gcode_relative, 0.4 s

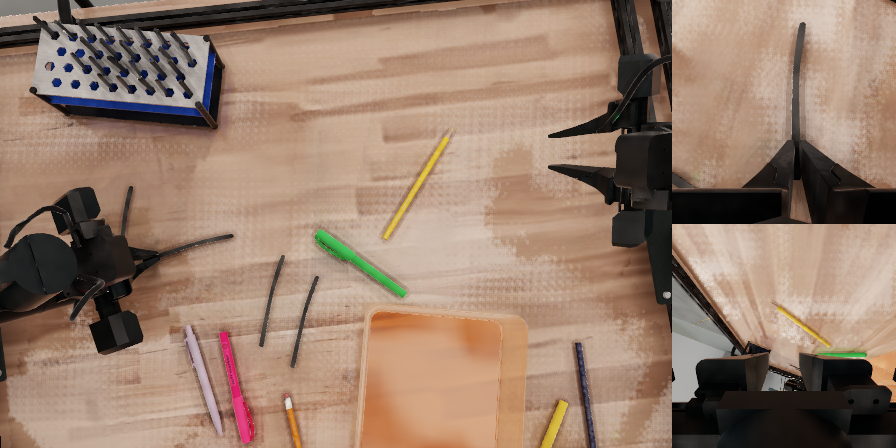R 124 -268 117, 24 75 -61, -94 3 -34, 30. L 67 220 16, 18 -60 -78, -97 -24 -5, 3. Camera 5 -8 699, 11 -1 -99, -11 -99 0

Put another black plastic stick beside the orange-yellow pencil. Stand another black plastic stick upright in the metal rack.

T1 G91 G1 X0.0 Y0.0 Z0.0 A0.0 B0.0 C0.0 S29.6
T2 G91 G1 X55.2 Y-9.0 Z61.3 A17.2 B-21.1 C-15.0 S0.0
